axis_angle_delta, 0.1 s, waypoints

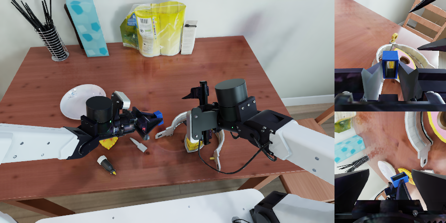R 295 -129 172, 64 51 -57, -67 0 -75, 70. L 301 -42 132, 33 -89 -31, -84 -42 33, 22. Camera -35 -37 623, 59 -6 -80, -11 -99 0

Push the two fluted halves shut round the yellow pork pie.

right position: -1.1 -0.9 -1.0; rotation: 0.08 0.72 -0.69 13.1; gripper: 7.0
left position: -2.6 4.3 -1.0; rotation: 0.23 -0.96 -0.13 12.6; gripper: 0.0
